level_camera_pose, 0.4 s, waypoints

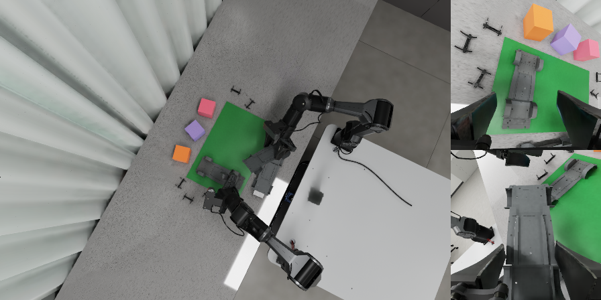R 188 1201 176, -41 59 -69, -49 50 72, 67. L -9 1210 48, -34 81 48, 27 -41 87, 82. Camera 1327, 1 99 15, 100 -1 0
R547800294459559431451550572067 L498802262466581548527459587082

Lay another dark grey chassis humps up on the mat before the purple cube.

R542788297441536428502590543056 L508789264485562577495422562086
